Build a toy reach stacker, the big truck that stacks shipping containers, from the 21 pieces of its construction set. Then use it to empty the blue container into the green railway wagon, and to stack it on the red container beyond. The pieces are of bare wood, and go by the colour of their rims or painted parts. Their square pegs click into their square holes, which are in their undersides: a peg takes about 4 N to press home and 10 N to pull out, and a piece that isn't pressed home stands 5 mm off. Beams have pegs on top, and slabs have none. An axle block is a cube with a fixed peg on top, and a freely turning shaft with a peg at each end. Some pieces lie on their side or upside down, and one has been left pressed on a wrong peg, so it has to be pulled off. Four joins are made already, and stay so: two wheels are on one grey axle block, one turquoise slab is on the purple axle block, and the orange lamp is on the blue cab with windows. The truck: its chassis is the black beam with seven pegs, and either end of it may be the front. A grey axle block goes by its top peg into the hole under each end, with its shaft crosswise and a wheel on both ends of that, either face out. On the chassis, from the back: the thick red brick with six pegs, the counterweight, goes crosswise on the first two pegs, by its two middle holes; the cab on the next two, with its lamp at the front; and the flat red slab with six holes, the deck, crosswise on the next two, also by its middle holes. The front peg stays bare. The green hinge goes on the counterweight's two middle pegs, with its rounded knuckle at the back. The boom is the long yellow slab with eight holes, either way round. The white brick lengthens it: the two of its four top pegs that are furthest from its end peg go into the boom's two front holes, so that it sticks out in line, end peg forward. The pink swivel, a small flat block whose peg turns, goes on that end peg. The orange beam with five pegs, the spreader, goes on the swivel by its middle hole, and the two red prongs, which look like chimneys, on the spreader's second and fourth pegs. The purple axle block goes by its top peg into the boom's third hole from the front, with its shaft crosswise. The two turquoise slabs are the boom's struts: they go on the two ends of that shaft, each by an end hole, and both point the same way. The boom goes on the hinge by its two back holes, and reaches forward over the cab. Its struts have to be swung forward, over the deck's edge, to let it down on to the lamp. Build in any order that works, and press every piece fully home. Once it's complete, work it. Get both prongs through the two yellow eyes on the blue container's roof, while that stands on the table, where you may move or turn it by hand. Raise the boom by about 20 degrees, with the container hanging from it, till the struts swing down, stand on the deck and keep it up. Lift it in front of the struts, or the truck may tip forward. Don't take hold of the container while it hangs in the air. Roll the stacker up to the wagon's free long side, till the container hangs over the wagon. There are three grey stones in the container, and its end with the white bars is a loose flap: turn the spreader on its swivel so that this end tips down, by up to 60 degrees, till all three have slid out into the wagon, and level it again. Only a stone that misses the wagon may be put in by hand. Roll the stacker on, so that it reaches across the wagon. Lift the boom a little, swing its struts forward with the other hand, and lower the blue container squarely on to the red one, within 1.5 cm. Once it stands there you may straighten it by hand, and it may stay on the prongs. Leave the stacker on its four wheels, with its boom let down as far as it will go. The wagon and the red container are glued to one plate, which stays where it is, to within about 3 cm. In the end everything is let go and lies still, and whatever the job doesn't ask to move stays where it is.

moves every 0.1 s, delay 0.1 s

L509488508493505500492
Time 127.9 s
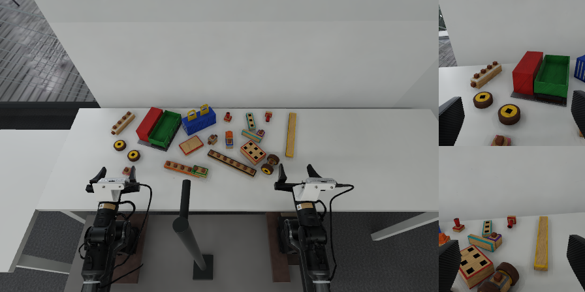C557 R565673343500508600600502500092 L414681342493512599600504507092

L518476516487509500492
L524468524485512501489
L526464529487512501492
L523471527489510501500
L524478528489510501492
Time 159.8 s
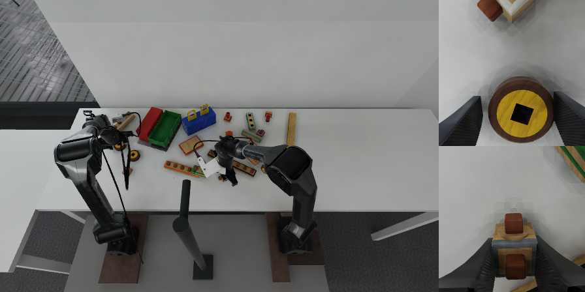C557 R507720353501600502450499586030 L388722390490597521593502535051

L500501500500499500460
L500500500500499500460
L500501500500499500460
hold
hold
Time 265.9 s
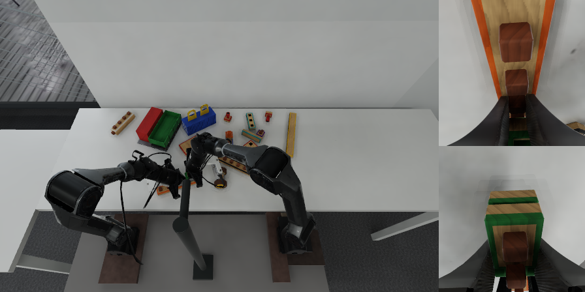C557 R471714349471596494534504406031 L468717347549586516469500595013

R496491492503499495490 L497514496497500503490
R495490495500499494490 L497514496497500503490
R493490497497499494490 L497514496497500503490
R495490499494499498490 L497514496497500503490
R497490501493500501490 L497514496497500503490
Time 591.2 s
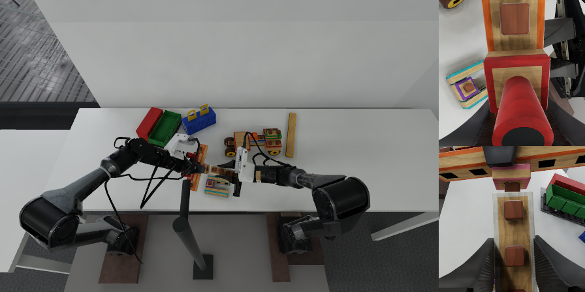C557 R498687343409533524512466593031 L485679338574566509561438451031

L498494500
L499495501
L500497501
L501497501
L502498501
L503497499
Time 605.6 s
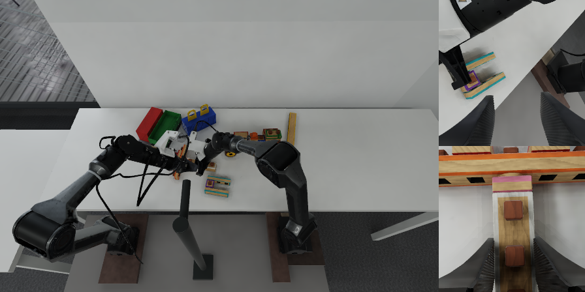C557 R476718367455589510517497599034 L479673337575566509561438450038

R500499502500501500517
R500499502
R500499502
hold
hold
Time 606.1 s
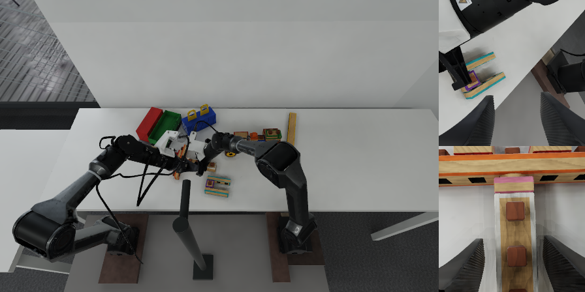C557 R476718367455589510517497599051 L479673337575566509561438450038

R504493500
R508486498
R514476496
R520471495
R525478510499505499500
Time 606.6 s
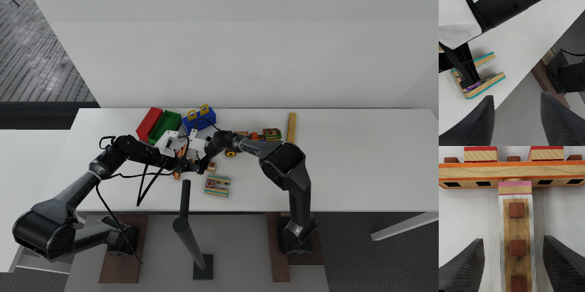C557 R479710366454588511516496599051 L479673337575566509561438450038

R527488524498511498500
R526495533498515498500
R526495537499516499500
R527496537499517499500
R527498536499516499500
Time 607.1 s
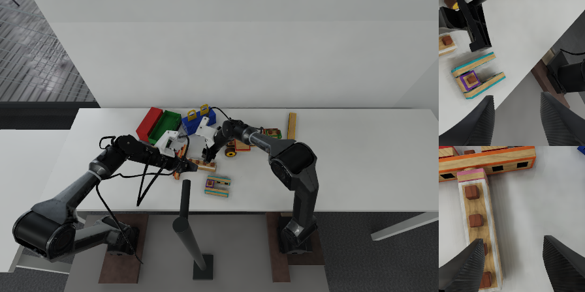C557 R489704378458589518533496594051 L479673337575566509561438450038

R529499535499517499500
R530499535499517499500
R530498534499516499500
R532497533500516500500
R533497533500517500500
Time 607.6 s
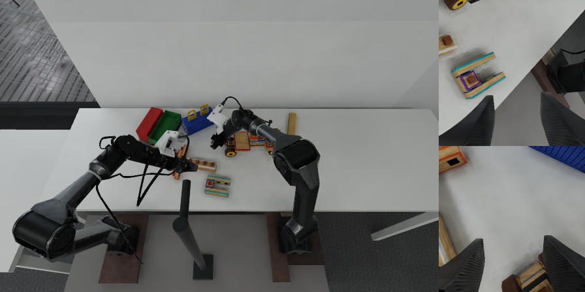C557 R500702391464590526553496584051 L479673337575566509561438450038

R533497532500517500500
R535496531500517499500
R537496531501517499500
R537496529501516499500
R538498529501516500500
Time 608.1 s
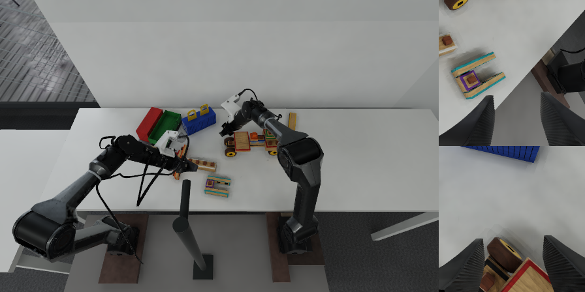C557 R514699402472590534572496570051 L479673337575566509561438450038

R539499528502517500500
R539499527502516500500
R541501526502516500500
R542502527502517500500
R542503526502517500500
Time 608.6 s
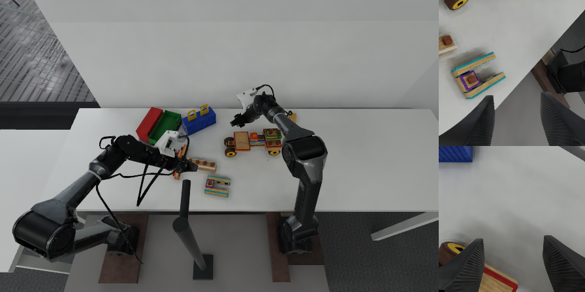C557 R529698411480590539585497552051 L479673337575566509561438450038

R542504525502516500500
R543505524502516499500
R544506523503516499500
R546506521503516500500
R547506520503516500500
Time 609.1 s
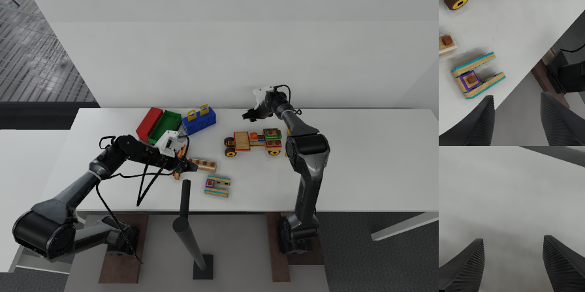C557 R545701418489590541595497531051 L479673337575566509561438450038

R547504521504516500500
R547504520505516499505
R548503518505516499505
R548503517505515499500
R549503516505515499500
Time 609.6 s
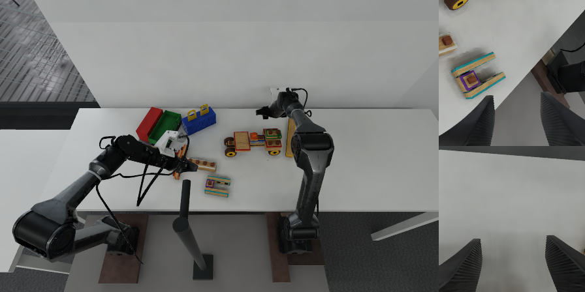C557 R563705422498590543600498508055 L479673337575566509561438450038

R549503514505515499500
R547502513505514499500
R535500511505510498500
R530498510505508498500
R527498510505507498500
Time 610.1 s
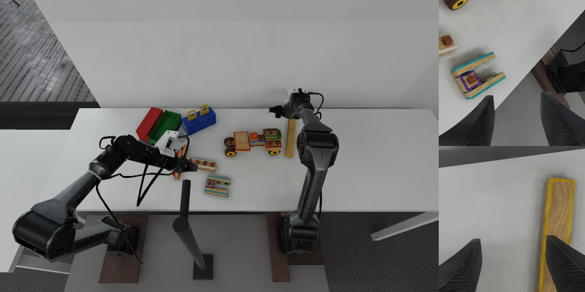C557 R578707424506590543600499490055 L479673337575566509561438450038

R527497509505506498500
R525497509505506497500
R522497508505505497500
R519496508505504497500
R517496508504503497500
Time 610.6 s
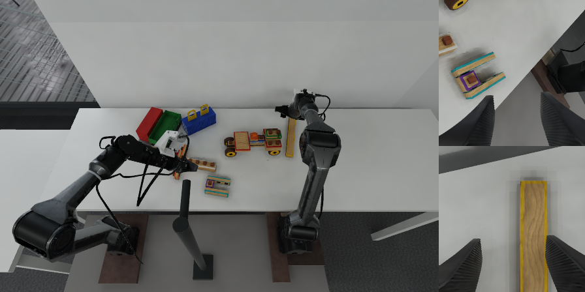C557 R585708425509590543598499482055 L479673337575566509561438450038

R517496508504502497500
R517496508504502497500
R516496507504502498500
R513496507504502498500
R511495507504501497500
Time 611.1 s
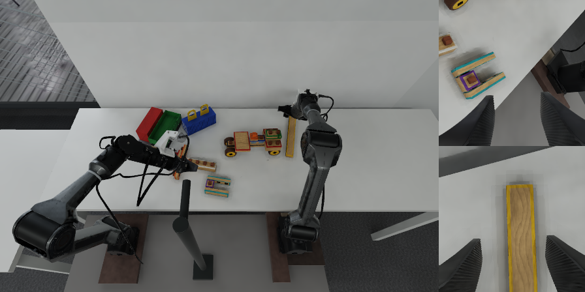C557 R588709425511590543598499478055 L479673337575566509561438450038

R508495507504500497500
R508494507504500497500
R507494507504500497500
R507494507504499497500
R506495506503499497500
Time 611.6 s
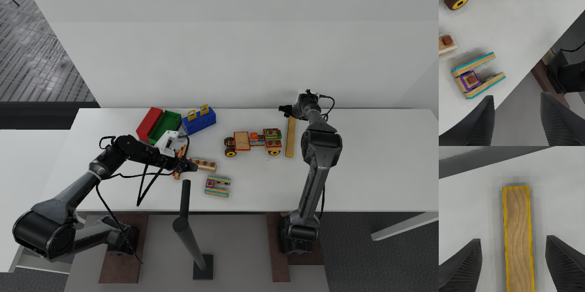C557 R589709426512589544597498477055 L479673337575566509561438450038

R505497504
R503498502
hold
hold
hold
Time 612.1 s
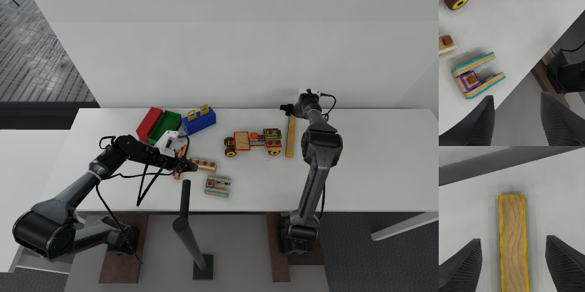C557 R590708427513588546597497478055 L479673337575566509561438450038

R502512508
R504525517501500500500
R503522514
R503523513
R504521514
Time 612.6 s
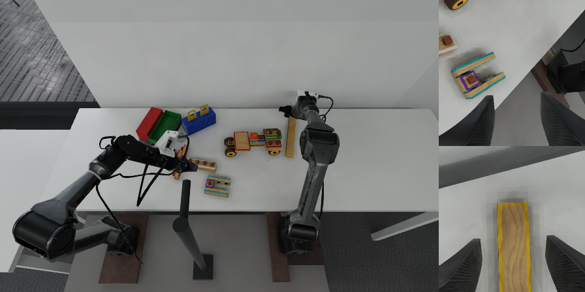C557 R591716431513588545598497478055 L479673337575566509561438450038

R504515513
R502511509
R501504504
R500498502
R500496501
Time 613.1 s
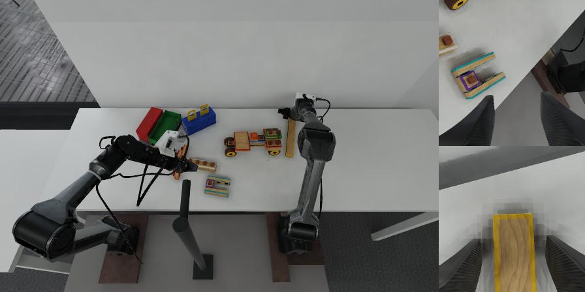C557 R592722434513588545598497478055 L479673337575566509561438450038

R500496501
R500495501
R500496501
R500496501501500500460
R500497500501500500460
R500497500501500500460
R500497500501500500471
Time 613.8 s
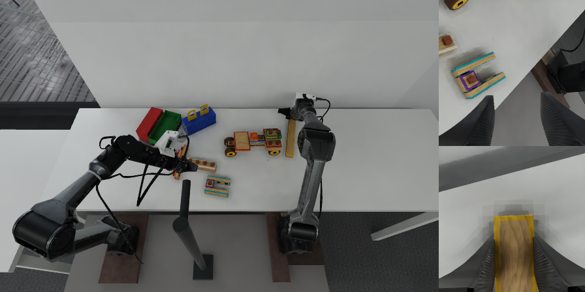C557 R592722434513588546598497478031 L479673337575566509561438450038

R500497500501500500471
R500498500500500500471
hold
hold
R500482499
R500465498
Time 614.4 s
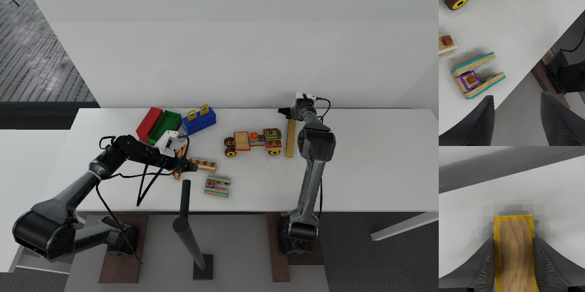C557 R592721435513588546598497478031 L479673337575566509561438450038

R498446496
R495434496501499500490
R479438491501494500490
R463445486501488500490
R455461485500485500490
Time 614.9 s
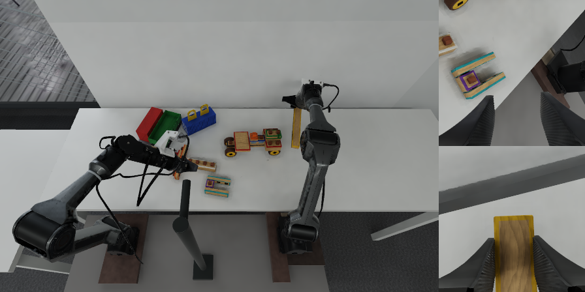C557 R591695433513586549598495482031 L479673337575566509561438450038

R450475486500484501490
R452485486499485501490
R465494489498489501490
R466493490499489501490
R462491489499488501490
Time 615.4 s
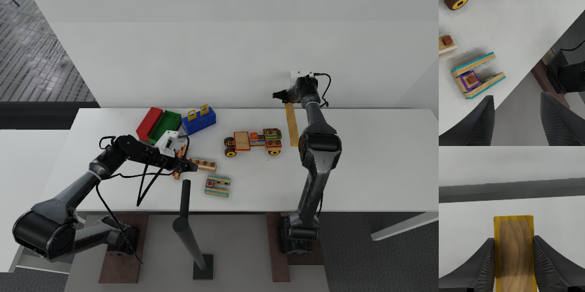C557 R575685429504585553600494501031 L479673337575566509561438450038

R457489487500486501490
R464493491499489501490
R463493490499489501490
R461493489499488501490
R457490487499486501490
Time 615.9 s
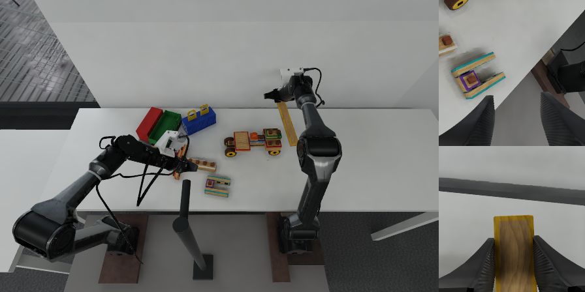C557 R563678425497583555598493517031 L479673337575566509561438450038

R465494491499489501490
R464494490499489501490
R461493489499488501490
R456491487499486501490
R463495490498489501490
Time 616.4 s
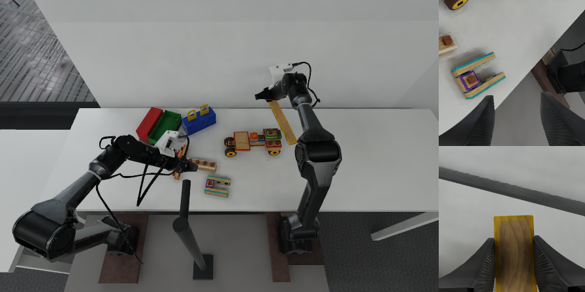C557 R550671421489582556594491533031 L479673337575566509561438450038

R463495490498489501490
R460493488499487501490
R455491485499485501490
R463494489499488502490
R464499485498487502490
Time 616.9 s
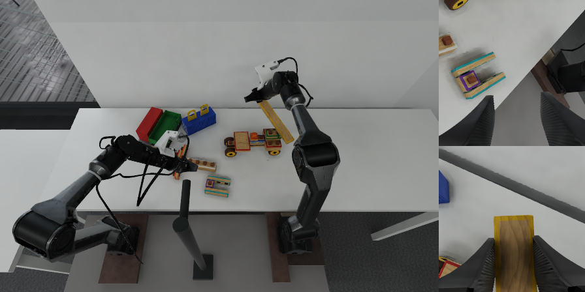C557 R536666415481582554587489548031 L479673337575566509561438450038

R461504480497485501490
R458507476497484501490
R457514471496483501490
R459520469495483501490
R461523469494483501490
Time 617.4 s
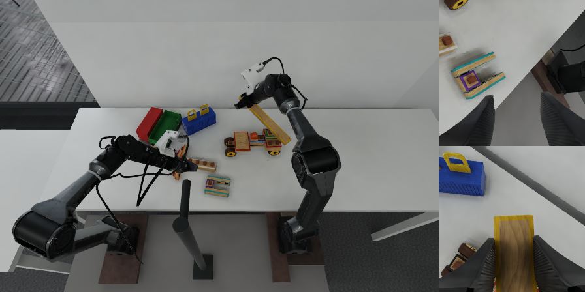C557 R524666405472583548575488565031 L479673337575566509561438450038

R470519479495488501490
R470519479496488501490
R468521475495487502490
R464524470495484501490
R469521477495488502490
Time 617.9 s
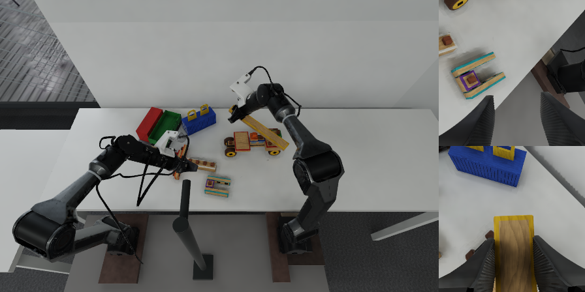C557 R514670395465584540562488578031 L479673337575566509561438450038

R469521476495488502490
R468523473494487501490
R465526469493485501490
R470522475493488501490
R470523474493488501490
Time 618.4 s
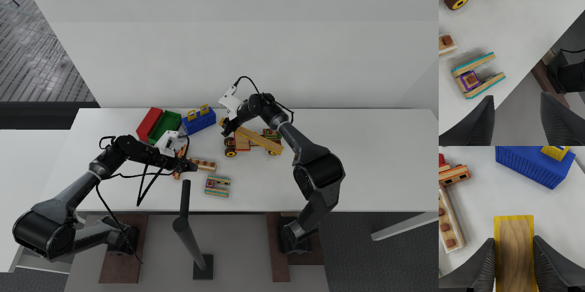C557 R505675384459586532546489588031 L479673337575566509561438450038

R468524471493487501490
R465527466493485500490
R471523473493488501490
R473527474493489501490
R472532473492489501490
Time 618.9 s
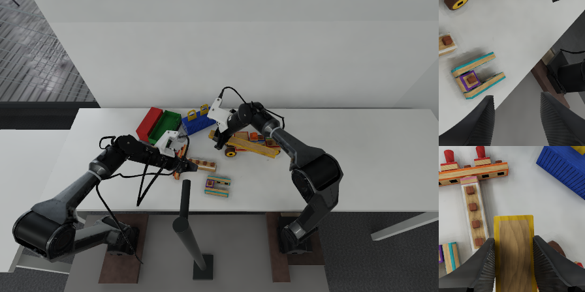C557 R496680375455586523530490595031 L479673337575566509561438450038

R470538470492488500490
R475532474492491500490
R482540482492494500490
R487547488492497500490
R489550491492498499490
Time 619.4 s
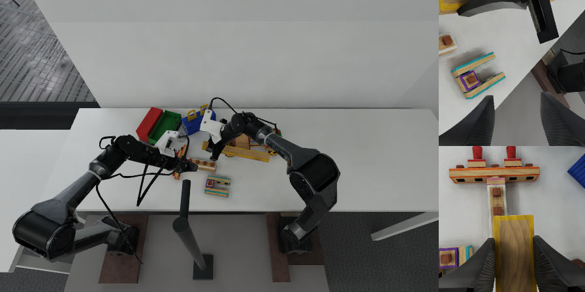C557 R490689368453586518519490598031 L479673337575566509561438450038

R490547491492499499490
R490537491492499500490
R491532490492499500490
R492531490492500500490
R493530490492500500490
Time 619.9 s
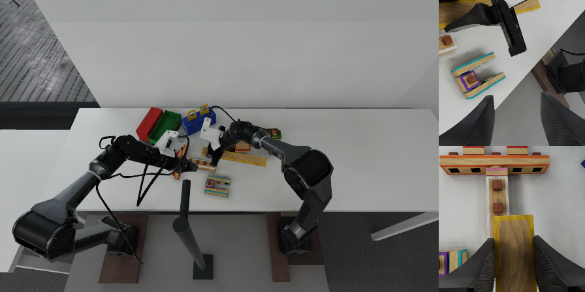C557 R489698368453586518518490598031 L479673337575566509561438450038

R494529490491500499490
R494528490491500499490
R494527490491500499490
R494527490492500500490
R495527489492500500490
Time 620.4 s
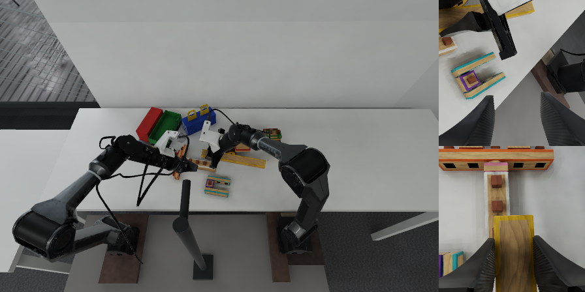C557 R489702369453586517518490598031 L479673337575566509561438450038

R495524489492500500490
R495521489491500499490
R495519489491500499490
R495518489491501499490
R495517489491501499490
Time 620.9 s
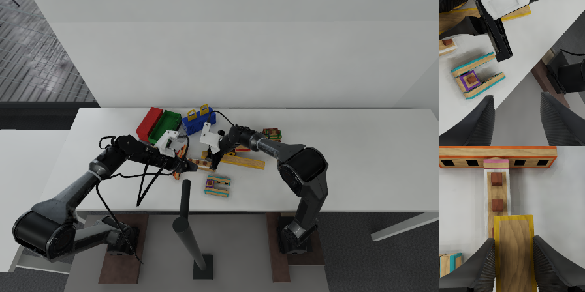C557 R489704368453586517517490598031 L479673337575566509561438450038

R495517489491501499490
R496514490493500500490
R497507493495500500490
R498503495
R500502497
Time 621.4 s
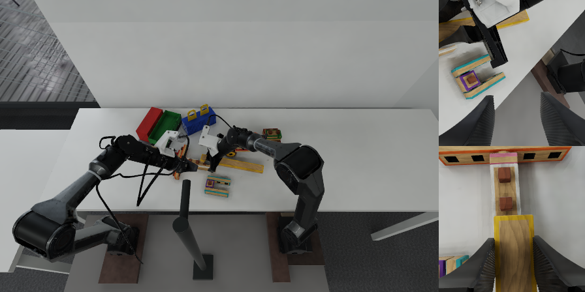C557 R488708366453588512518496598031 L479673337575566509561438450038

hold
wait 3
R500503500
R499506499
R499508499500499500490
R500509499
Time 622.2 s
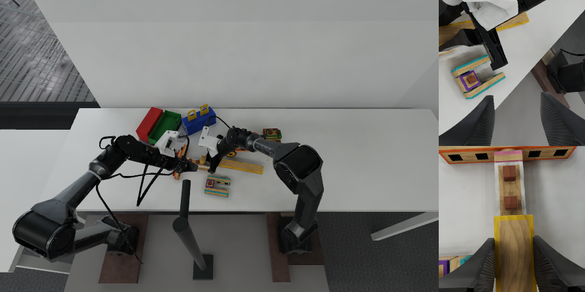C557 R487709365453588511518498598031 L479673337575566509561438450038

R501509499
R501508500
R501507500
R501506500
R502505500
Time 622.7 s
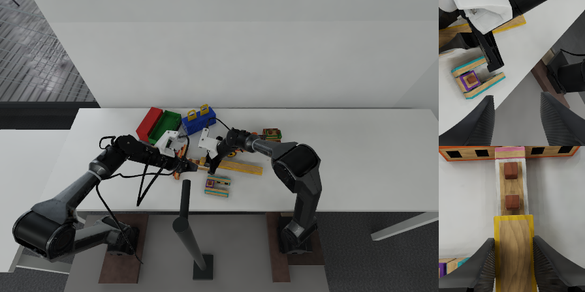C557 R487711365453588510518498598031 L479673337575566509561438450038

R502504499
R502504499
R502504499
R502504499
R502504499
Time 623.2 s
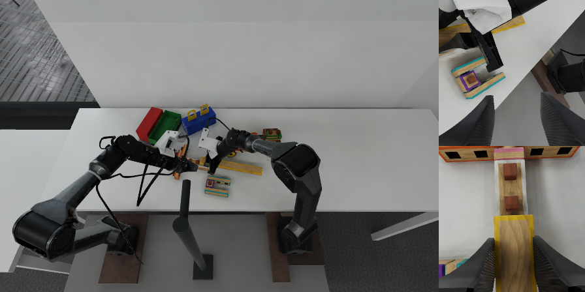C557 R487711365452587511518497598031 L479673337575566509561438450038

R502504498
R502503498
R502503498
R502503499
R502503499
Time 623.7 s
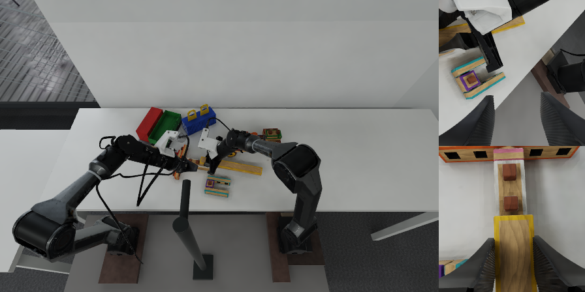C557 R487711365452587512518496598031 L479673337575566509561438450038

R502503499
R501503498
R501502498
R501502499
R501502499
R501502499
R501502499
R501502499
R501502499
R501502499
R501502499
R500501499
R500501499
R500497499
R500491499
R501493498499499499490
R501494499
R500493500
R497489502
R497490503
